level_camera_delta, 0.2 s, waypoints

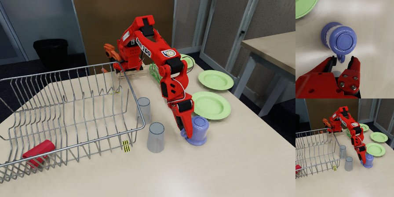R 97 337 268, 19 92 -35, 28 -39 -88, 26. Camera 382, 1 66 75, 100 -1 0

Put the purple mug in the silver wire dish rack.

R500499495500500500474
